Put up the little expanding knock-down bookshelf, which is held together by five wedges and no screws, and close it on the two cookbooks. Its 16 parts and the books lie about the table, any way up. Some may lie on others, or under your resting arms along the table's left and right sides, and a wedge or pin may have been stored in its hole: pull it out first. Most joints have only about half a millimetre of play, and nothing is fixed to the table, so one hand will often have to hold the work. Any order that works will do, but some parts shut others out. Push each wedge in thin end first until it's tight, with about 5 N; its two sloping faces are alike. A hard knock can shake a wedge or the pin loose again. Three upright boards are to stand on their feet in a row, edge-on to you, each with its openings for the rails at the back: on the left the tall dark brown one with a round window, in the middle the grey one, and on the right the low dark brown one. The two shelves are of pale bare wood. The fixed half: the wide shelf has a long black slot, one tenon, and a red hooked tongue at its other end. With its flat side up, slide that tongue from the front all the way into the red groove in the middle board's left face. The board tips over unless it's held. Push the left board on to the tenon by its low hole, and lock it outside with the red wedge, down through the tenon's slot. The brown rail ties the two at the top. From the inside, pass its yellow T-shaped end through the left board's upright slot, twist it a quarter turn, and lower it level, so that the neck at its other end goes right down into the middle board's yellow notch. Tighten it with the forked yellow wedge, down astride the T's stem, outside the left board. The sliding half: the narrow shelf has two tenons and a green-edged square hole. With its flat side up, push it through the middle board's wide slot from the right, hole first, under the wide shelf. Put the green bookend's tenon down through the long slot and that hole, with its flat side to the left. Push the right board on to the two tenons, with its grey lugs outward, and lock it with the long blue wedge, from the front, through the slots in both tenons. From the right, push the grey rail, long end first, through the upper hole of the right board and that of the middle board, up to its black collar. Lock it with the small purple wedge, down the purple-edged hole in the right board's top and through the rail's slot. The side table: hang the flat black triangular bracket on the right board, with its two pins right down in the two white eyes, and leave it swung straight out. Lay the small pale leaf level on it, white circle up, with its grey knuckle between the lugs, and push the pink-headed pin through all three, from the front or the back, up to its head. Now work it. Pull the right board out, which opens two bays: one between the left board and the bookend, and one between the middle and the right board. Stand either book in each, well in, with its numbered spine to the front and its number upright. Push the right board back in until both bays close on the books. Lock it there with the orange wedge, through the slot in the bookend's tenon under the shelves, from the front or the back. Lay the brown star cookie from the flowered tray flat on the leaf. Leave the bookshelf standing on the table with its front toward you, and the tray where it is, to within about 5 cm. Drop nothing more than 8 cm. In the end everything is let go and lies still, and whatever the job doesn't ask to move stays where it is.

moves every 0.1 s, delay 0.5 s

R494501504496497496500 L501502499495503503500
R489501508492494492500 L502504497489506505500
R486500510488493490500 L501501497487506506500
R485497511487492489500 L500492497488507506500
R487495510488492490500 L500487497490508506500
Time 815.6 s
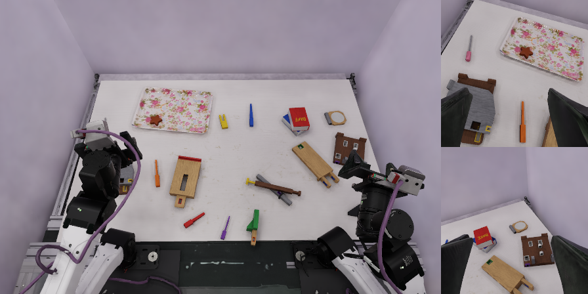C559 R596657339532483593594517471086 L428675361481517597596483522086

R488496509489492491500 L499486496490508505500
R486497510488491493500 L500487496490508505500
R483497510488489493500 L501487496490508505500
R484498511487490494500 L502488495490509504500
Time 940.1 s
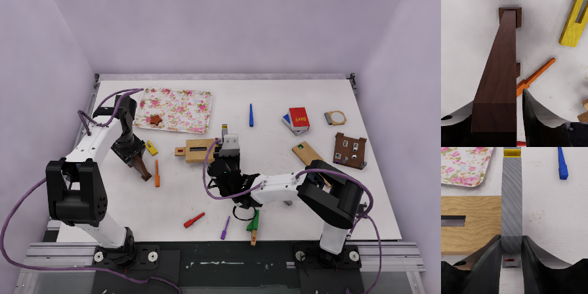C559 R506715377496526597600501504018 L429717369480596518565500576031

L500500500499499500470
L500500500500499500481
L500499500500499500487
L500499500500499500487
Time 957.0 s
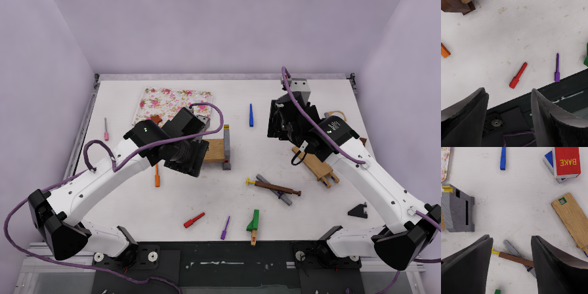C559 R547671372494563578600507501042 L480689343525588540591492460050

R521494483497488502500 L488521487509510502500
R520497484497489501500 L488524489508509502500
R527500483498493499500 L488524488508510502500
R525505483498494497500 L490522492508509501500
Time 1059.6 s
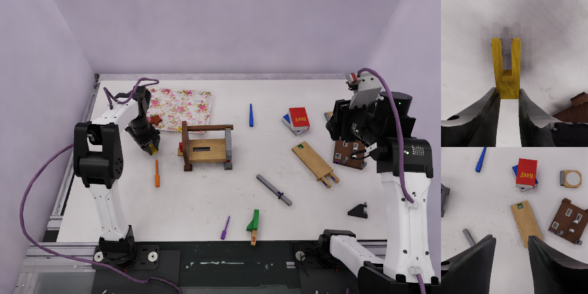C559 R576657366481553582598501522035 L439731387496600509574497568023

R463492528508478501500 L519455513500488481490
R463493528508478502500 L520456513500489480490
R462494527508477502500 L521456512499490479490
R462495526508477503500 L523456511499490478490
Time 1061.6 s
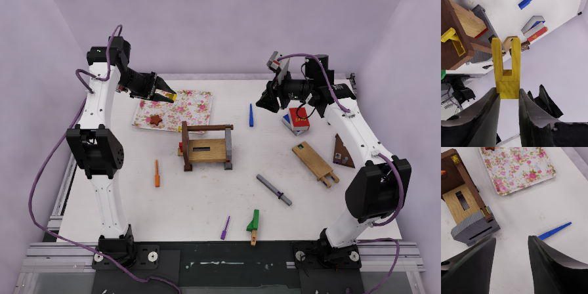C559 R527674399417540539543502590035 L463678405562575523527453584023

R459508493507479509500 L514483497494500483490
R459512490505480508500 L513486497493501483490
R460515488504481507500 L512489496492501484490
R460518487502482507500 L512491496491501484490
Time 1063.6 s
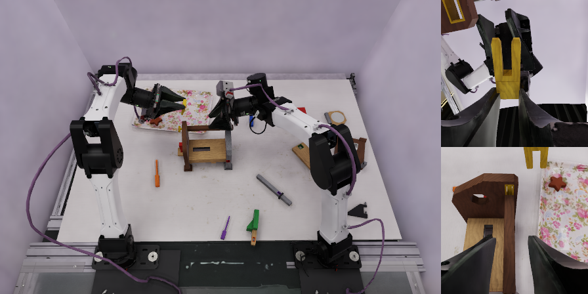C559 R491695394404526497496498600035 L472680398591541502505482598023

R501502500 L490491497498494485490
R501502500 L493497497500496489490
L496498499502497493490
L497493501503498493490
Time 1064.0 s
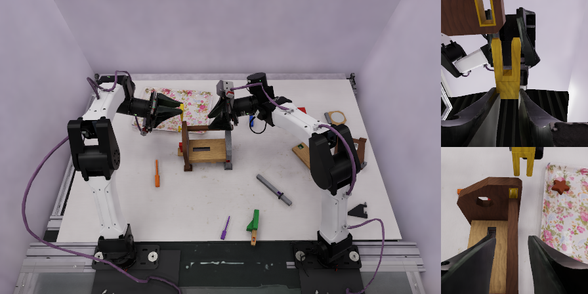C559 R491694393403525495495499600035 L470682394596529502500495600023

L497495501502498493490
L497494501501498493490
L497497501500498493490
L497500501499497493490
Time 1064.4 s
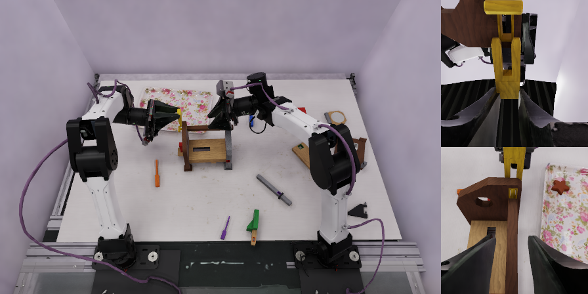C559 R491695393403525495495499600035 L468686393598521504496501600023

L497502501499497493490
L497502502498497493490
L497497503499498493490
L497493503498498493490
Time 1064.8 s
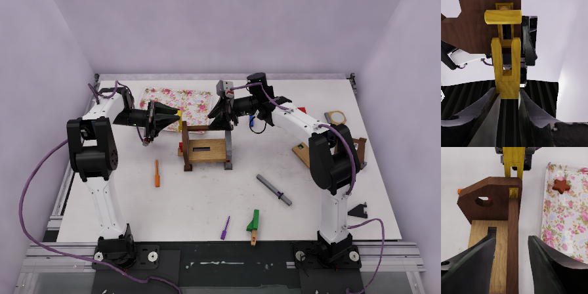C559 R491695393403525495495500600035 L468687392598521504496499600023

L497493503498498493490
L497492503497498493490
L497492503497498493490
L497492503497498493490
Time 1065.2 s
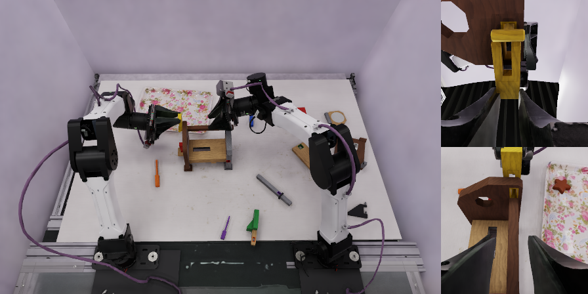C559 R491695393403525495495500600035 L468690392598521504496498600023

L497492503498498494490
L498492503499498495490
L499492502501498497490
L499494502
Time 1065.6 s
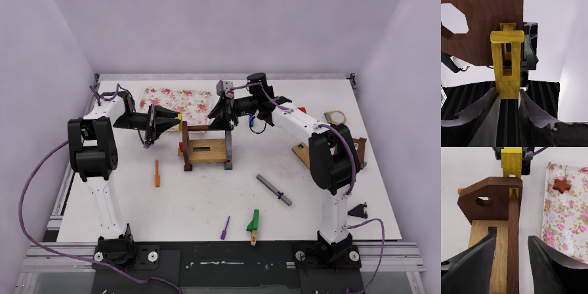C559 R491695393403525495495500600035 L468690392598520504496498600023

L499497501
L499498500
L500498499
L500498498
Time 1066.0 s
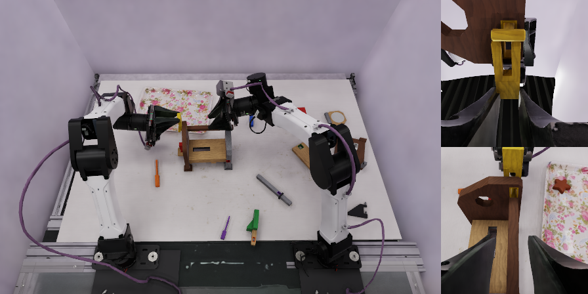C559 R491695393403525495495500600035 L468690392599516505495501600023

L501498497
L501498497
L500498498
hold
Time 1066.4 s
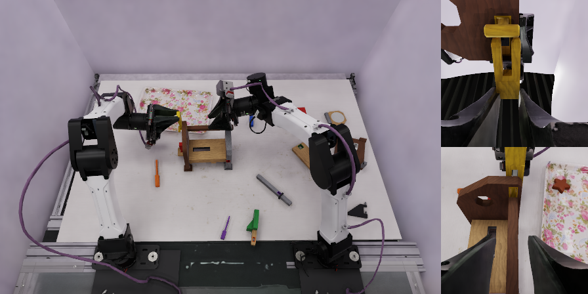C559 R491695393403526495495500600035 L467689393599514506494500600023

hold
hold
hold
R492504502501501500494 L500504500
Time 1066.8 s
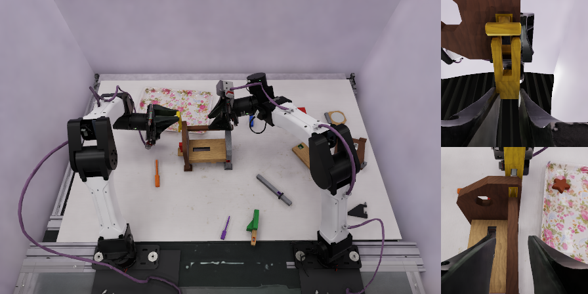C559 R491695393403526495495500600035 L467689393599514507493500600023

R485508504502502501494 L499506499500501499490
R484508504 L499506500
R482513503 L499506500
R481516499 L499507503
R482517498 L499507504
R487514498 L499507505
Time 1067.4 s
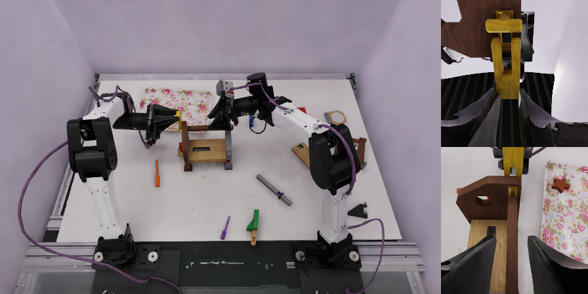C559 R491695394403526497496499600030 L467688392599514506493500600023

R489512498498500499500 L499507505
R490512498 L499506505
R490513497 L500503503
R488512497
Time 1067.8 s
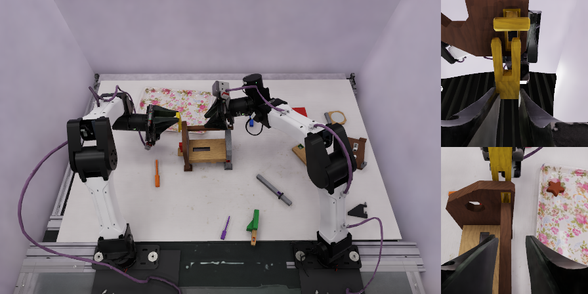C559 R487697395403525498497497600030 L467688391599514506494500600023

R487510496498499500500 L500498500
R487509497 L500498500
R490507499 L500498500
R492505500 L500498500
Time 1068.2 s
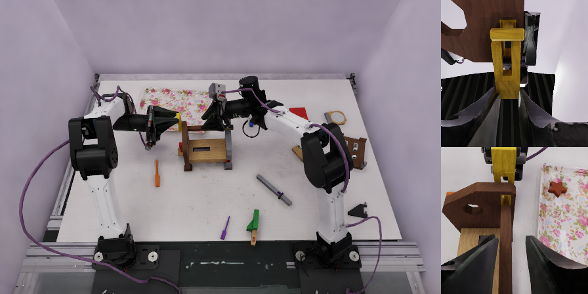C559 R485699395403526498497498600030 L467690392599514505494501600023

R494502500
R494500500
R494500500
R494500500
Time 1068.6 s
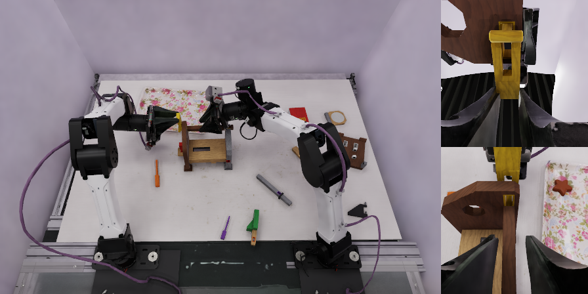C559 R483701394404527497497499600030 L467690392599514505494500600023

R495501500
R496501500
R498499501
R499498501
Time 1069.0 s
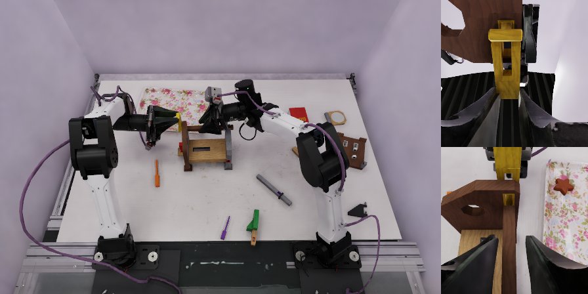C559 R482702394404527497497500600030 L467690392599514506494500600023

R500497501
R500497501
R500498501
R500498501
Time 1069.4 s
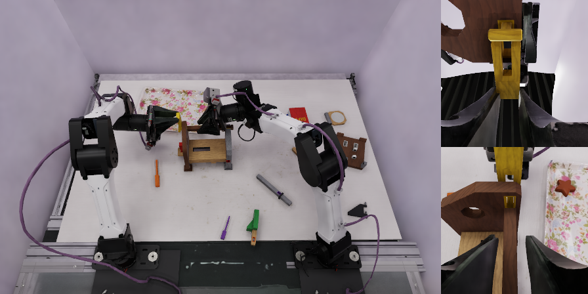C559 R481703393404526497497500600030 L467690392599514506494500600023

hold
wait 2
R500500500500499500470
R500500500500499500470
R500500499500499500481
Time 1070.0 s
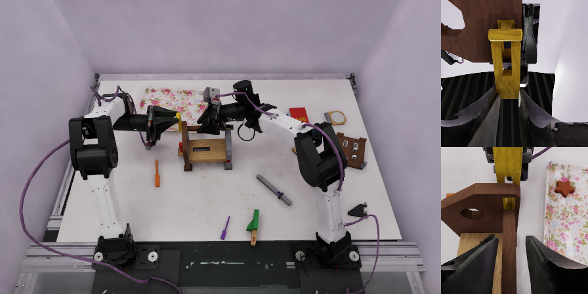C559 R481702394403526497497500600030 L467690392599514506494500600023

R500501499501500500487
R500501499501499500487
R500501499500500500487
hold
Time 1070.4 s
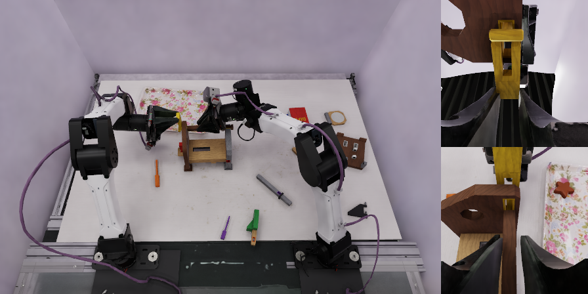C559 R481702394403526497496500600016 L467690392599514506494500600023

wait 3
L500499500
L499499501500500498490
L499500501
L499502503
L499506503
L499510503
L499512503
L499514503
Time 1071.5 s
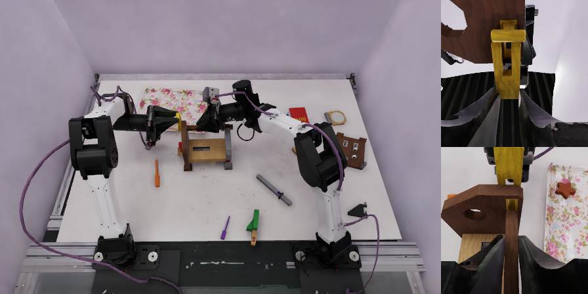C559 R480702393403526496496500600013 L467689392599513506494499600023

L499517503
L499519503
L500519502
L500518502
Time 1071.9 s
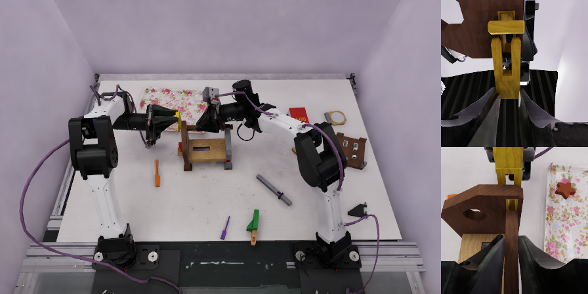C559 R480702393403526496496500600013 L467688392599512506495498600023

L500516501
L500515501496500500490
L500515500496500500490
L500515500496500500490
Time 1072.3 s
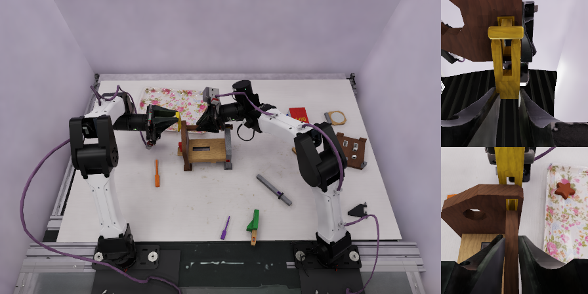C559 R480702393403525496496500600013 L467689392599512506494498600023

L500514500496500500490
L500510500497500500490
L500504500
hold
